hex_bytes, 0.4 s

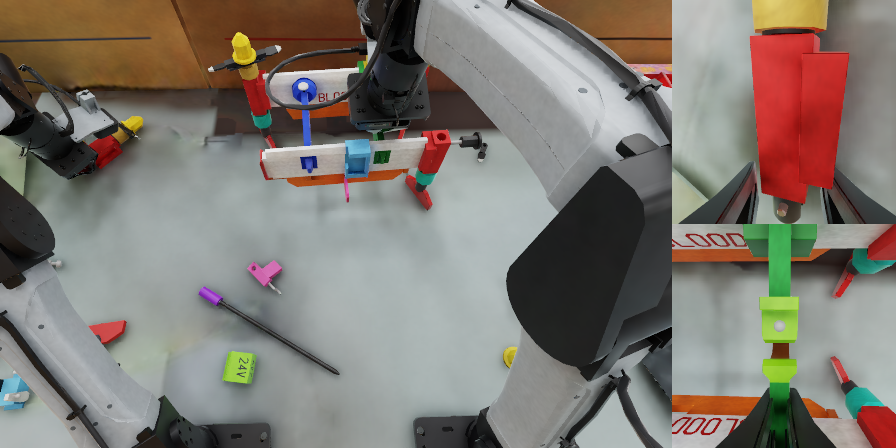R 64 396 360, -3 95 30, 100 1 9, 10. L -495 525 389, -24 93 29, 74 37 -56, 41. Camera 553, 0 90 43, 100 0 0

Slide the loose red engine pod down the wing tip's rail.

800800800800800800FFF8028037FB8077FE804A4B
